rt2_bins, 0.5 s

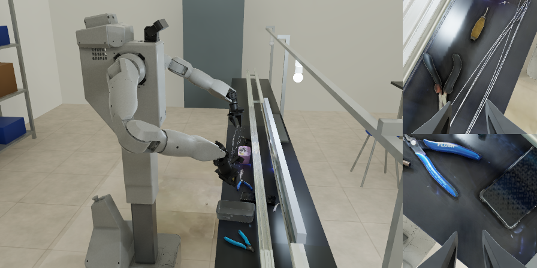R 514 -259 68, 36 25 -90, 63 -77 4, 28. L 551 503 109, 22 -49 -85, -92 -40 -1, 37. Base. Head 0 57. Camera 489 -1790 880, -8 94 -34, 100 8 0

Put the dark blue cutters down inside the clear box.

0 142 173 120 140 124 197 163 128 128 128 128 128 128 148 128 128 128 128 128
